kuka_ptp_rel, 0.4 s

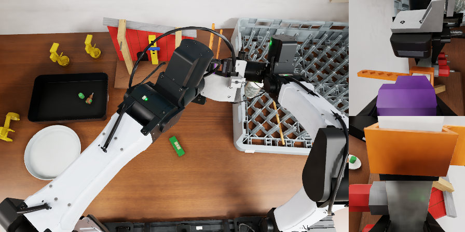R joints -1 107 72 -1 -64 -74, 454 -102 201, 36 90 -26, 77 -13 62, 24. L joints -41 94 92 -30 -6 69, 378 -64 309, 68 -48 -55, -61 6 -79, 41. Camera 70 27 792, 36 -1 -93, -4 -100 0

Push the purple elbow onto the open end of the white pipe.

R: GRIP(11.9)
L: PTP_REL {A1 0.03, A2 0.15, A3 0.25, A4 -0.16, A5 0.02, A6 0.34}
L: GRIP(29.6)
